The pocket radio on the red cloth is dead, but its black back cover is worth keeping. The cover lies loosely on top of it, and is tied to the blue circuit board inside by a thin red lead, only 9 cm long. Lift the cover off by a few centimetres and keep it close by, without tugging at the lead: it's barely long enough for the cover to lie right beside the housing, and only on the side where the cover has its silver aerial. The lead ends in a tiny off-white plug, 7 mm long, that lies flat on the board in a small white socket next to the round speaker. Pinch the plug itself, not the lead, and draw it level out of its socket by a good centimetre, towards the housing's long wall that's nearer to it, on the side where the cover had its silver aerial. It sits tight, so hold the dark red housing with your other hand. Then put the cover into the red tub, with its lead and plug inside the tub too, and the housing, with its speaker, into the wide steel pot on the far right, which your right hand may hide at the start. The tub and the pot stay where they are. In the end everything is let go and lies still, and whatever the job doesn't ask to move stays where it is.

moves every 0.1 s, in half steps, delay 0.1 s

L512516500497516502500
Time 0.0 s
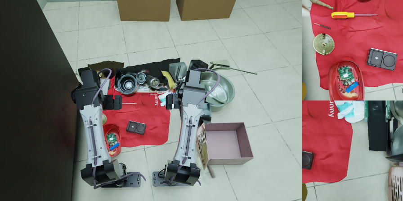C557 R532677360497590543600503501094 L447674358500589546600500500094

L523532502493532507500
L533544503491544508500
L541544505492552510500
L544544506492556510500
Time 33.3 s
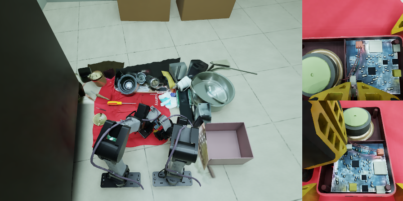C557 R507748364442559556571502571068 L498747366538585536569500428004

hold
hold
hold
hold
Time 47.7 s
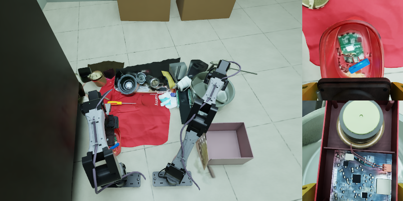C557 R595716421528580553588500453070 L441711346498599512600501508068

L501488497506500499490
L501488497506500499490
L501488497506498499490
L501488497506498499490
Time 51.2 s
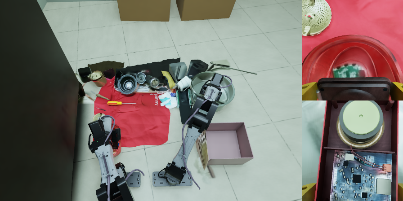C557 R596748422525585547588500453070 L441730347495581559600500508068

R501504497 L501508502
L501508502
L501508502
L503508501
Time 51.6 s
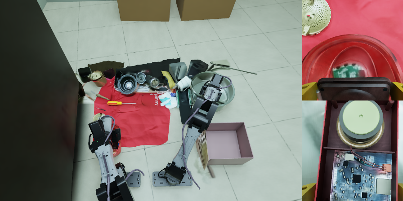C557 R596748422525585547588500453070 L441731347495581559600500508068

L502506499
hold
hold
hold
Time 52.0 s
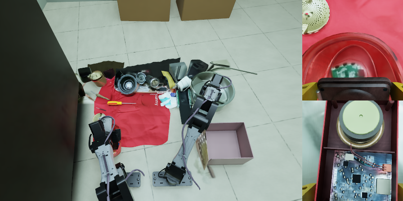C557 R596748422525585546588500453070 L441732347496581559600500508068

hold
R499500498500500500514 L500500500501500502514
R500500500500500500513 L500500500501500502509
R499500498500500500508
hold
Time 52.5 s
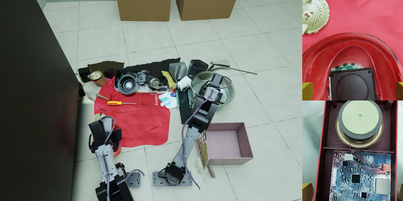C557 R596749421526585546588500452081 L441732347496581559600500508078

hold
hold
hold
R498482501 L498478501
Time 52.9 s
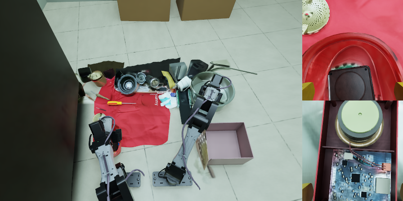C557 R596749421525585546588500452081 L441732347496581559600500508077

R498466501 L498458501
R499438503 L497438502498498501500
R502408508 L491416512500498504500
R508378516510498496500 L491412508488498503500
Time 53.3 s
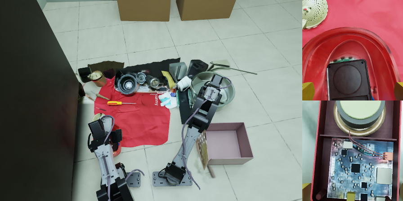C557 R594750419523588542588500452081 L442728345497583556600498508077

R510356520515498493500 L492414502475500501500
R504338510521498489500 L490414504469500503500
R497328499525500487500 L489420502467500504500
R492352491521498489500 L487444506480500505500
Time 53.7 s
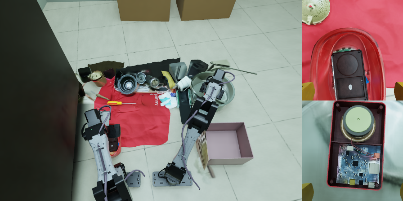C557 R595736419524587544588500452081 L442716343500592540600497508077

R490394483515498493500 L487464513495498508500
R490440483508498498500 L491482508499498506500
R489464486 L496486505
R488464488504498500500 L496486505
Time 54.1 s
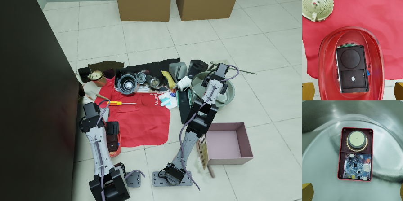C557 R594721418528582550588500452081 L441712343499594535600499508077

R491454489506498499500 L497484507
R492448491508498498500 L497488507
R493446493507500496500 L499494503
R490450492507498496500
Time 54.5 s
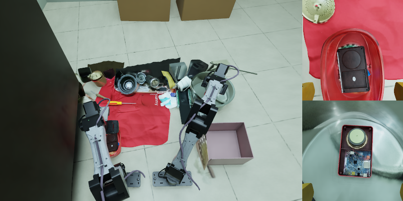C557 R593719417528582550588500452081 L441711344498594535600500507077

R492456491506500499500
R493462493
R495466496
R495470496
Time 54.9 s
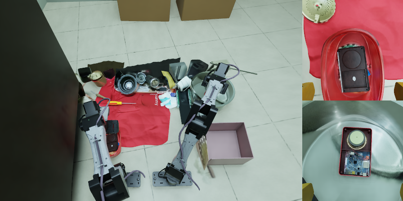C557 R593717416528581551588500452081 L441710344497594535600500508077

R495470496
R496472498
R499480498
R499492498
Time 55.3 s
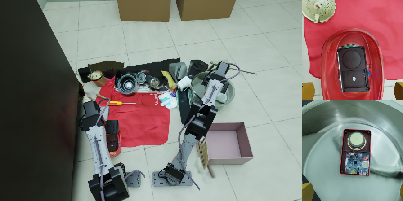C557 R593714416529580552588500452081 L441710344497594535600500508077

hold
hold
hold
hold
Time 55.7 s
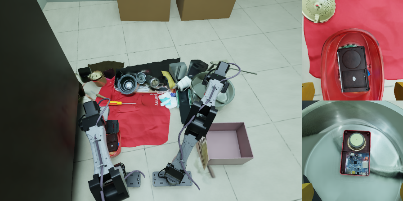C557 R593713416529580553588500452081 L441710344497594535600500508077

hold
hold
hold
hold
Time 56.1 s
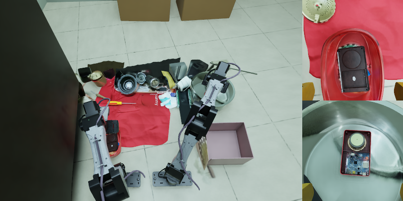C557 R593713416529580553588500452081 L441710344497594535600500508077

hold
hold
hold
hold
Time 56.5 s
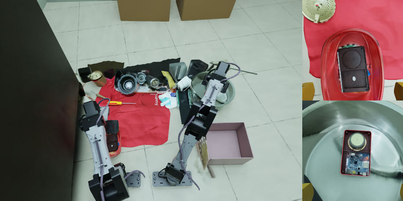C557 R593713416529580553588500453081 L441710344497594535600500508077

done
